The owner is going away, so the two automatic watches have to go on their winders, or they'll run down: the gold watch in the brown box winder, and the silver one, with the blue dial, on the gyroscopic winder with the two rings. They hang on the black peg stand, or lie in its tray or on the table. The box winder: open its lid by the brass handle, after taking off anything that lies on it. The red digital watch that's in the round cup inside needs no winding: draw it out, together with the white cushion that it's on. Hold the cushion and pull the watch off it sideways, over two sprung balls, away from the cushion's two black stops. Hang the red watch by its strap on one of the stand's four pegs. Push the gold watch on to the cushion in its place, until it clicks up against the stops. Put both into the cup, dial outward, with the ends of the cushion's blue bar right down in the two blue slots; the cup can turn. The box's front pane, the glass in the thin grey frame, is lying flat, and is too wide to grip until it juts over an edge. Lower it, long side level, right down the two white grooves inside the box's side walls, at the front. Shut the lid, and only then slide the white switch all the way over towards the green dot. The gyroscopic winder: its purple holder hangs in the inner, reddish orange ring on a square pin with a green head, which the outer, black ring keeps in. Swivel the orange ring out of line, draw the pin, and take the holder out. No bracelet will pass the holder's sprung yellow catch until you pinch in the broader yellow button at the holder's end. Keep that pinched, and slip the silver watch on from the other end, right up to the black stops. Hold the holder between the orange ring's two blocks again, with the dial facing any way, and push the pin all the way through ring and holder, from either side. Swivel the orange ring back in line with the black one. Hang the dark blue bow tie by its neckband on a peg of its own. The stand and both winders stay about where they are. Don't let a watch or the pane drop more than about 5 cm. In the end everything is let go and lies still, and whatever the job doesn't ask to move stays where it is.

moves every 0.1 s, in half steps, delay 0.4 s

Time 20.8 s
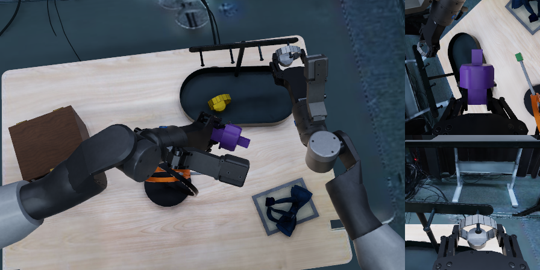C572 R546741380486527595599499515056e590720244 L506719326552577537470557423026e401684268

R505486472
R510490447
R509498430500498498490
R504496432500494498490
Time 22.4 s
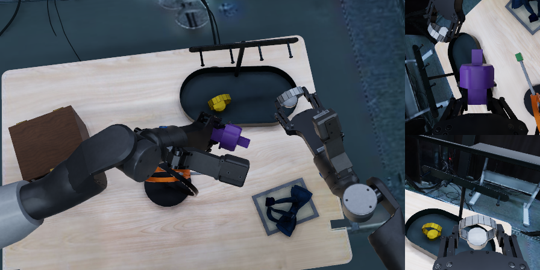C572 R543731349459520589588481544056e612702223 L506719326552577537470557423026e401684268

R489486459506480491490
R481476446510472488490
R478472441513468484490
R476476441513466484490
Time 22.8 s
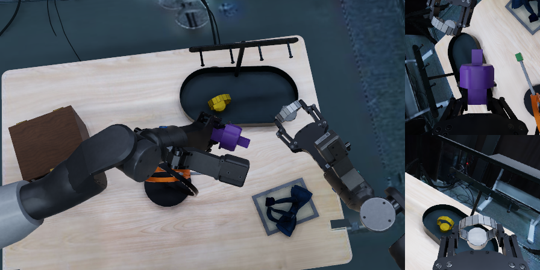C572 R541727339447519583578471556056e618692219 L506719326552577537470557423026e401684268

R473476446513466482490
R472478452511468484490
R481486472508480491490e502490498
R482490478508482491490e501496504
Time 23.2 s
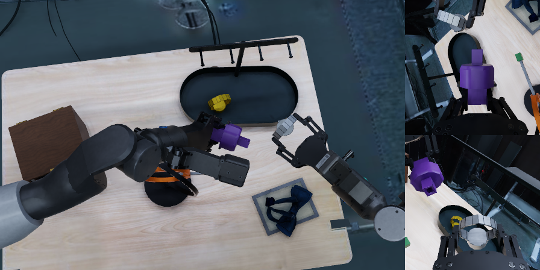C572 R537723329433518572562460567056e623683218 L506719326552577537470557423026e401684268

R476488477508480489490
R475486479510480492490
R475492489505486495490
R478496500503494496490
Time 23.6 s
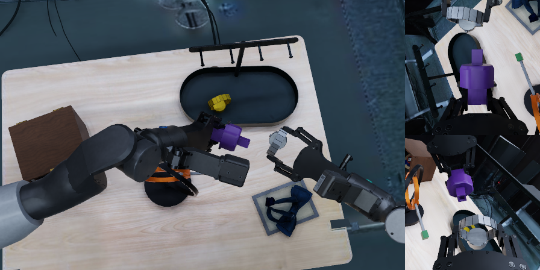C572 R533720321422520560544450574056e625677219 L506719326552577537470557423026e401684268

R481498503
R482498499502496500490
R486498499
R487498502500498498490
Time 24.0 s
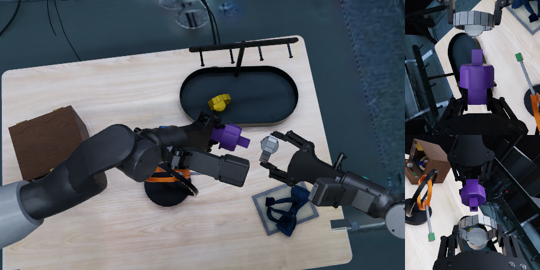C572 R528718318417522552533444576056e626676222 L506719326552577537470557423026e401684268

R487500504
R486496501502496498490
R490498500
hold
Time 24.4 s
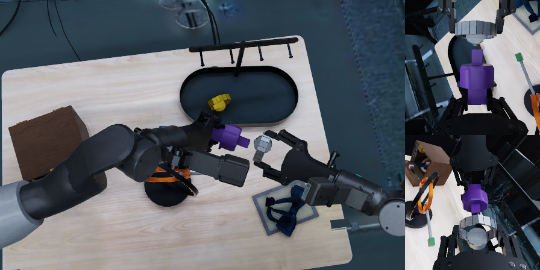C572 R525718318417522551532444576056e627675225 L506719326552577537470557423026e401684268

hold
hold
hold
R487498504
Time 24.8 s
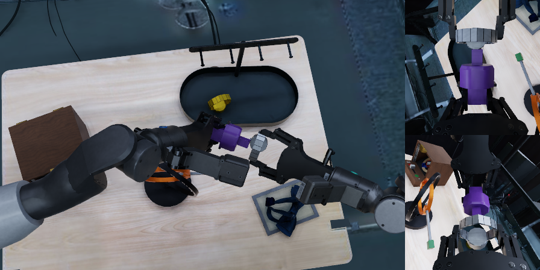C572 R523717318416522549530443576056e627675228 L506719326552577537470557423026e401684268

R474496508501498496490
R468496508
R468494506
R468498506
R468498508
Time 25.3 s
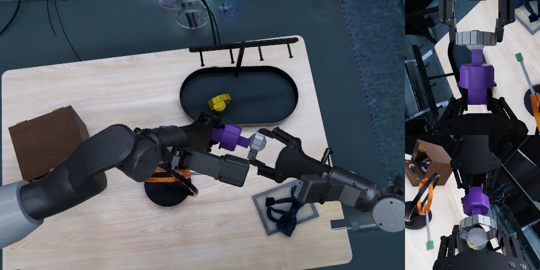C572 R522718319416523550529443576056e627676229 L506719326552577537470557423026e401684268

R472496507
R478498508
R481500505
R489500502
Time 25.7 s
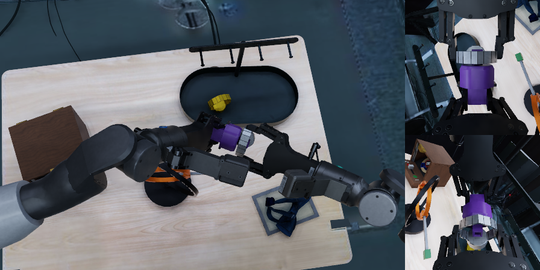C572 R516717321416524549528442576056e625681232 L506719326552577537470557423026e401684268

R491498503
R489500504
R487500504
R487500504
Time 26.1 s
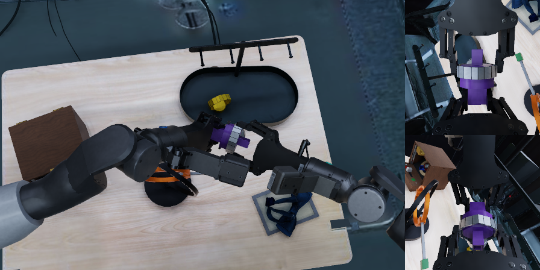C572 R512717322416524549528442576056e623687234 L506719326552577537470557423026e401684268

R489500504
R494500501
hold
hold
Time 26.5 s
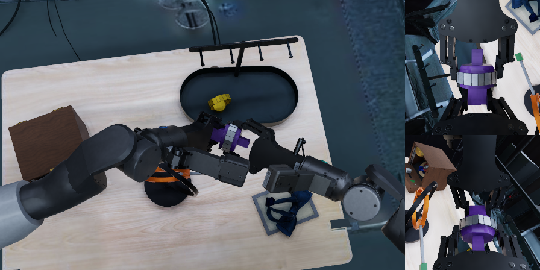C572 R510717323416524549528442576056e622689234 L506719326552577537470557423026e401684268

hold
hold
hold
hold
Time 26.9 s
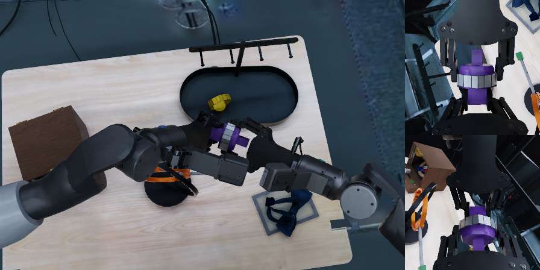C572 R509717324416524549528442576056e621691235 L505719326551577537470557423026e400684268

hold
R498500500500500498514
R498500500500500498514
R498498498500498500512
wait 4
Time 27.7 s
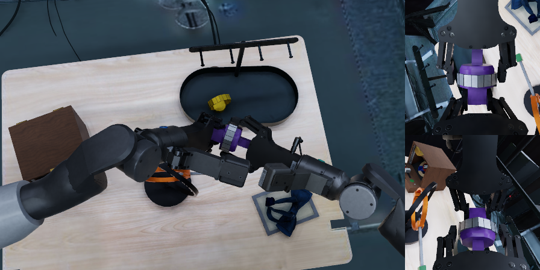C572 R509717324416524549528442576066e621691235 L506719325552577536470556423026e401684268

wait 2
R528500491
R557498480
R548504480
R543520477492498499500
R550530472488494500500
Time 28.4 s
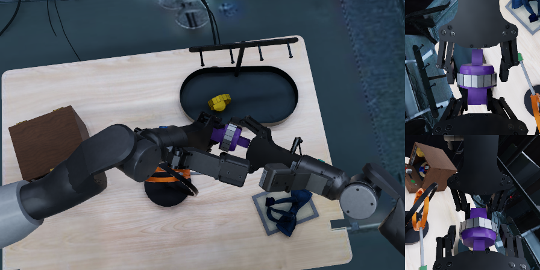C572 R509717323416524548527442577068e621691235 L506719326552577537470557423026e401684268

R544532482490496498500
R535544484484492497470e502488498 L483494493510502492490
R534556480476488500470 L466486486519504483490
R531548487480492498479 L464492485515504484490
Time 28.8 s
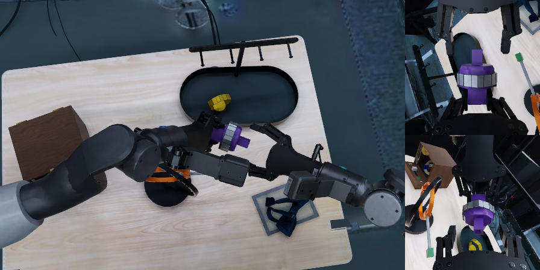C572 R519718319415524546527444578068e627676233 L506719326552577537470557423026e400684268

R523548488478490498495 L463492481517504483490
R517552485472484497500 L454488475524504478490
R507558495468484496500 L441494465527502476490
R493554503470484499500 L440498463527500476490
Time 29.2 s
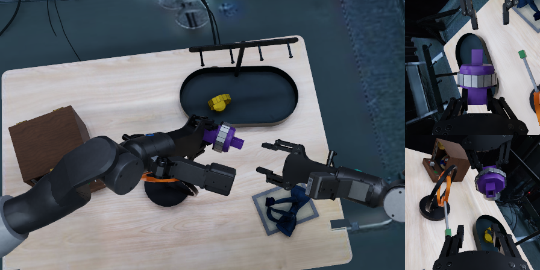C572 R526725315412529538521453585043e628672233 L503717325557571541472564428026e395685262

R478552508469484501500 L439506456524498478490
R471554513470486499500 L438510452524496480490
R478532510484492499500 L461514467512496490490
R475536512484492499500 L466522463512494492490
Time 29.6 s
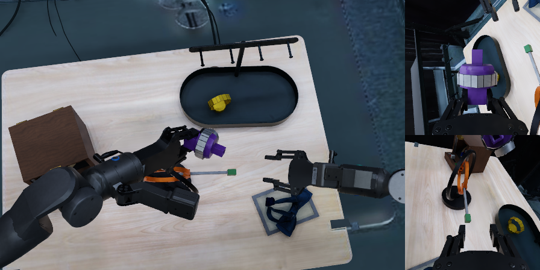C572 R529738312410538519509473596039e625680236 L493713320569550552483581444026e382684240

R470554509476488500500 L461514458521492486490
R470546511480490500500 L461526456512492490490
R486520508492496499500 L465536457511488494490
R495504503 L464536455518484493490
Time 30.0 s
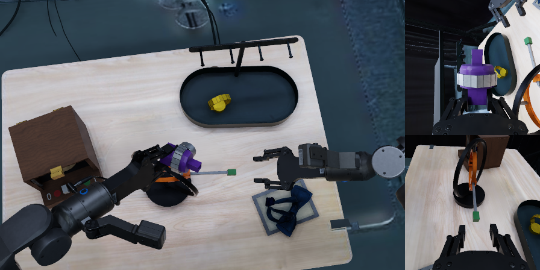C572 R525745313409541506501488599039e619693242 L483714314572535560493589456026e375675223

L469542456511486494490
L473552460511482498490
Re509488508 L475558461514478499490
Re508486510 L484554463509482497490
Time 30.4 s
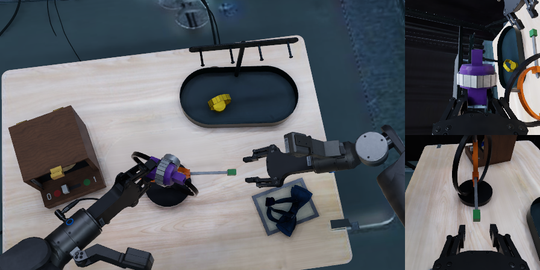C572 R521753315409542495495500600039e611701249 L475716306569517571504596473026e374669215

L491560472506482501490
L496568477511476506490
L500564480507480505490e525572484
L508564487505482505490e534576480
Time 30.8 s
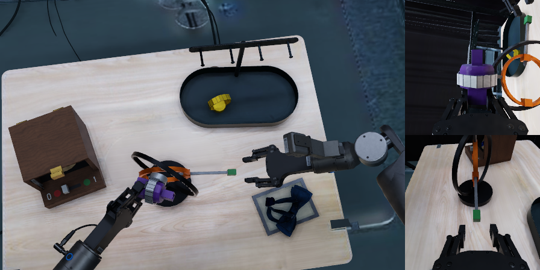C572 R520753315409542495495500600039e612701249 L470723300560508580508598484026e374671213

L507568497509476508490
L511566496507478507490
Re507488507 L517564507505482507490
Re509486508 L519560518503484507490
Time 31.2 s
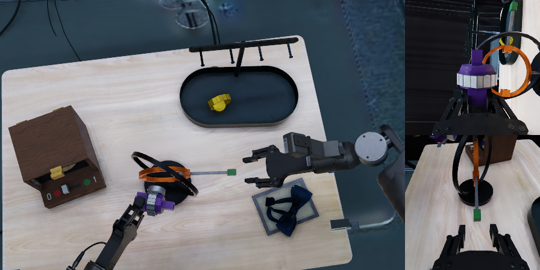C572 R521753314409542495495500600039e612700250 L468736295546503589506600493026e379685212

L519550518503486507490
L510526524501494504490
L503510529
L496500532
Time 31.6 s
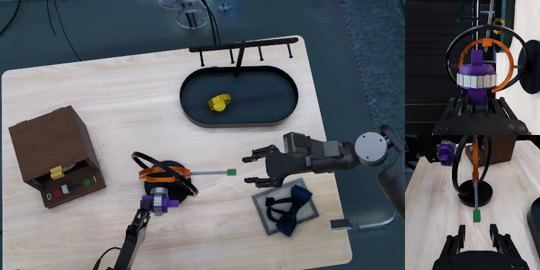C572 R520753315409542495495500600039e613699251 L470748297533501595501600499026e388700210

L498498520
L499498516
L501500516
L499500518
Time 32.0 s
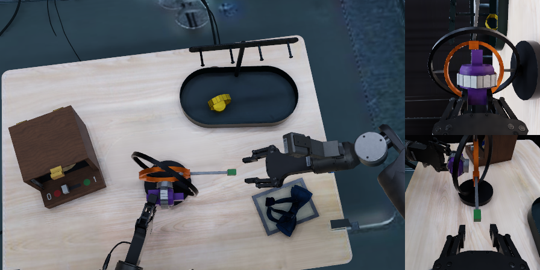C572 R521753314409542495495500600039e613698251 L472753301529501596498600499026e393706211

L499500516
Re505490507 L499500516
Re505488507 L499498516
L499498516
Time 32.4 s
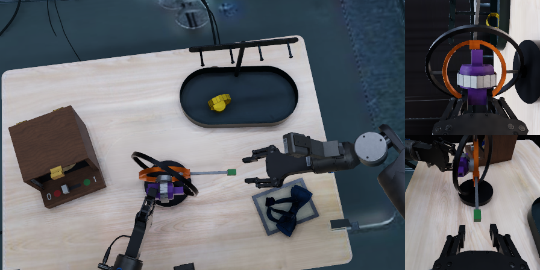C572 R521753314409542495495500600039e613698251 L472753304529501596498600499026e393707213

L500500510e507506495
L499500506e505506493
hold
hold
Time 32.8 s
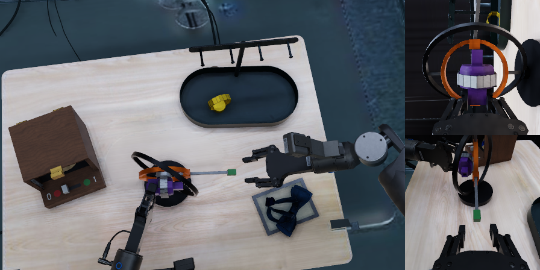C572 R521753314409542495495500600039e614697252 L472753307529501596498600499026e393707213

hold
hold
R480508500 L502502502502500500490
R464514499500500498500 L501500504
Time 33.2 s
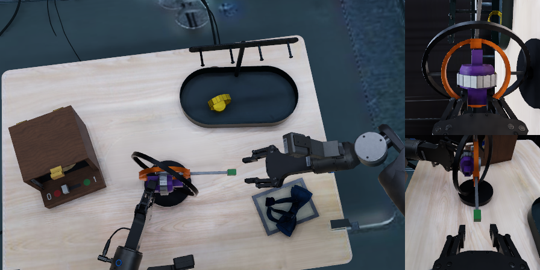C572 R520753314409542495495500600039e614697252 L471753308529501596498600500026e394708213

R468512496 L501498504
R476508496 L501498504
R476512498
R482508497
R494504499
hold
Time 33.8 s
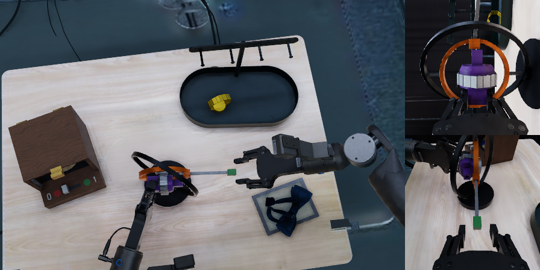C572 R516755314410542495495500600039e612699253 L472754308529501596498600500026e394708213

R500502502498500498461
R500502502498500498461
R500500500500500500474
R500502498500500500488
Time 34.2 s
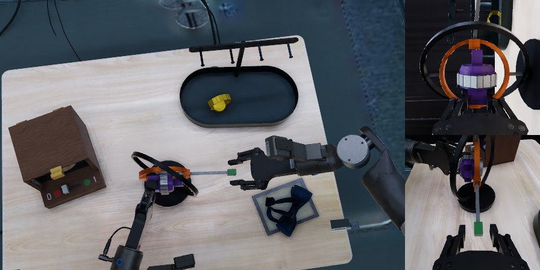C572 R513756314410542495494500600039e611700254 L472754308529500596498600500026e394708213

R500502498500500500488
R500500498500500500488
hold
hold
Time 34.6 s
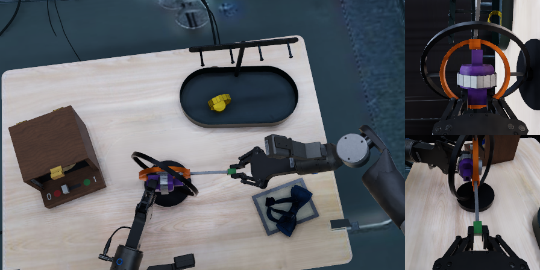C572 R513756314410543495495500600013e611700254 L472753309529500596498600500026e394708213

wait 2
R502494498499500492490
R506488499501502486490
R508486499503500486490
R510492500501500492490
R510496502
R512498502
R512498502
R512500502
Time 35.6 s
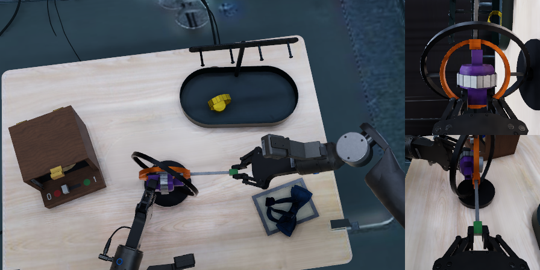C572 R514755314413550496495500600013e613698253 L472753309529500596498600500026e394708213

R508500501
R504500501
hold
hold
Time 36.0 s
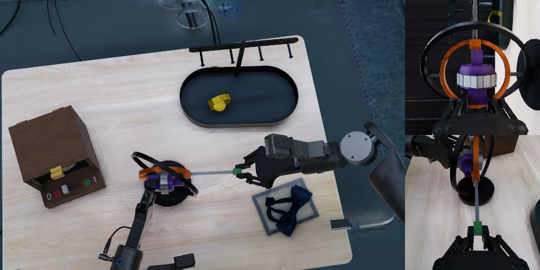C572 R516754314414551496495500600013e614696253 L472753309529500596498600500026e394708213

hold
L499500506
L498500512502502498490
L497500516
L497500516
L500500510
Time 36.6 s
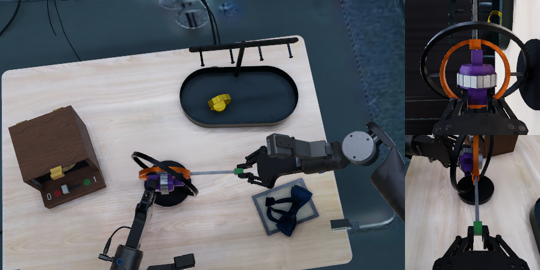C572 R517754314414551496495500600013e614696253 L472753309529500596498600500026e394708213

L500500510
L500502512
L498500510
L497502504
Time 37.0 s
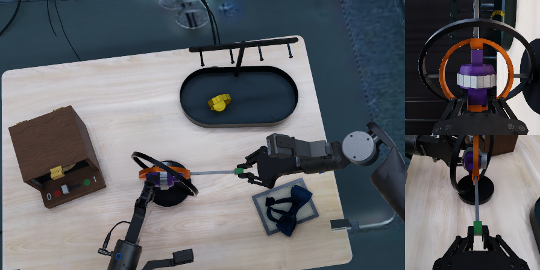C572 R517754314414551496495500600013e614696253 L472753311530499595499600502026e395709214

hold
hold
hold
hold
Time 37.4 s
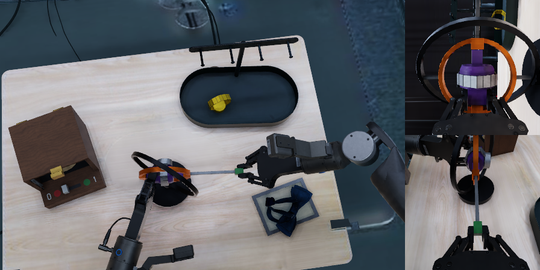C572 R517754314414551496495500600013e614696253 L472753313530499595499600502026e395709215

R498498500
R496496499
R492498501
R488498500
R486498499
R488498500
R488498498
R486498497
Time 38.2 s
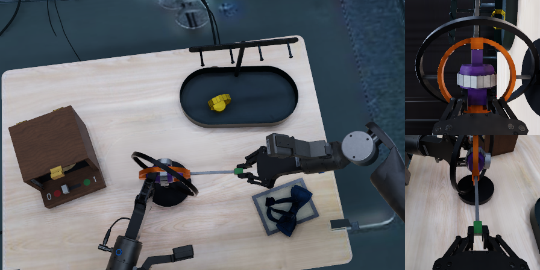C572 R516754314414551496496501600013e614696253 L471753313530499596499600502026e395709215

R484498499
R486498497
R486496497
R484496497
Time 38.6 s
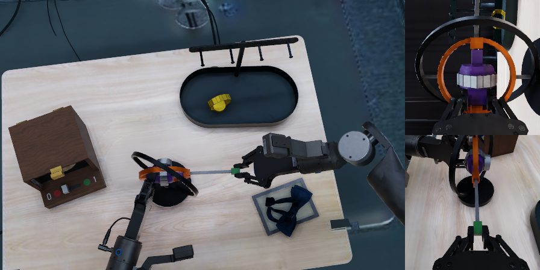C572 R515754314414551496496500600013e613697253 L471753313530499596499600502026e395709215

R482498499
R488498500
R488498498
R486498499
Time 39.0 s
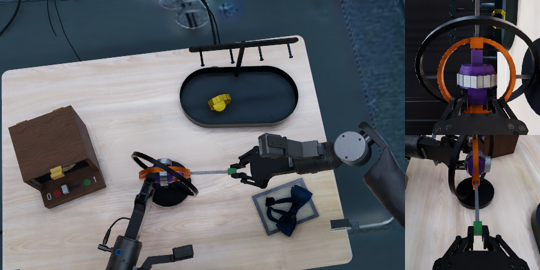C572 R513755314414551496496501600013e613698254 L471753313530499596499600502026e395709215

R484496499
R488496498
R486498497
R484498497
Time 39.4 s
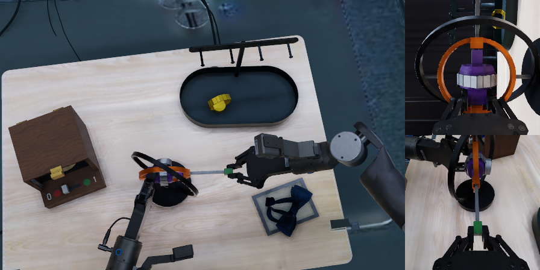C572 R511755314414551496496500600013e612699254 L471753313530499596499600502026e395709215

R482498497
R488498498
R486498497
R486498497
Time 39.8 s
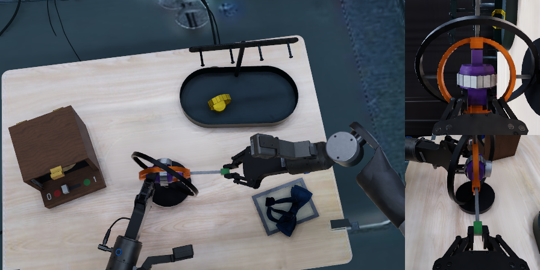C572 R509755314414551496496500600013e611699255 L471753313530499596499600502026e395709215

R484498497
R486498497
R486498497
R484498497
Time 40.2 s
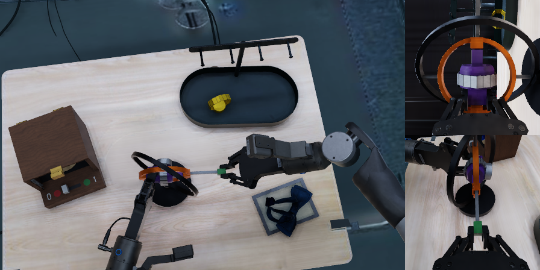C572 R507755314414551496496500600013e610700255 L471753313530499596499600502026e395709215

R484498497
R486498497
R486498497
R484498497
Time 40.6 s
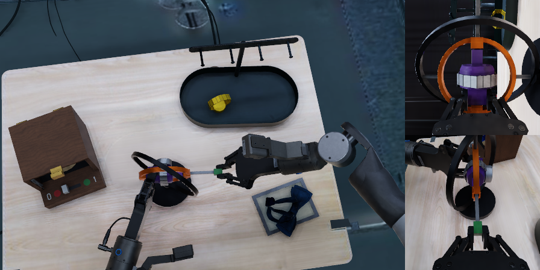C572 R505754314414551496496500600013e609701256 L471753313529499596499600502026e395709215

R484498497
R488498498
R486500497
R484500497
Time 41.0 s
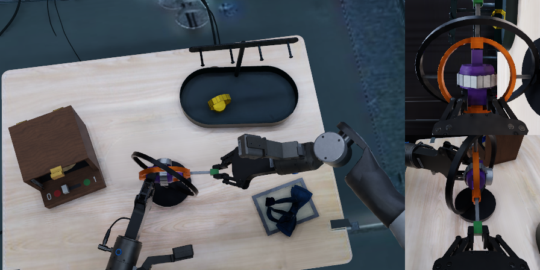C572 R503754314414551496496500600013e608702256 L471753313529499596499600502026e395709215

R482500497
R488500498
R488500498
R486500497
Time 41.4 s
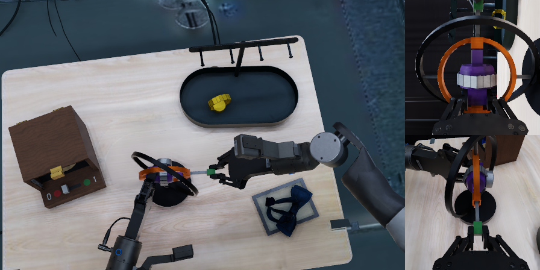C572 R501754314414551496496500600013e608702257 L471753313529499596499600502026e395709215

R482500497
R486500497
R489500496
R486500497
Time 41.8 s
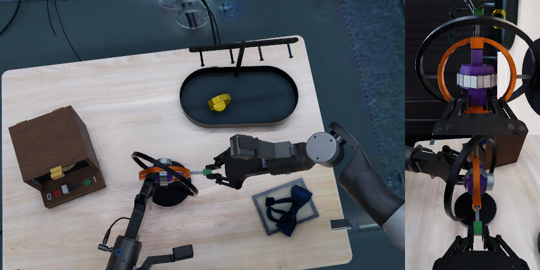C572 R499754314414551496496500600013e607703257 L471753313529499596499600502026e395709215

R482500497
R487500496
R489500496
R486502497e488512498
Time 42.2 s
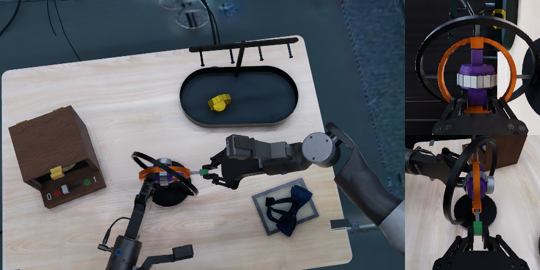C572 R497754314414551496496500600013e606704258 L471753313529499596499600502026e395709215

R482502497e486514499
R489500496
R490502498
R486502497
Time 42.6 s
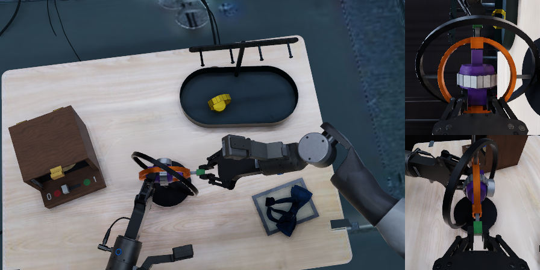C572 R496754313414551496496500600013e605705258 L471753313529499596499600502026e395709215

R484502497
R490502498
R494502497
R496502497
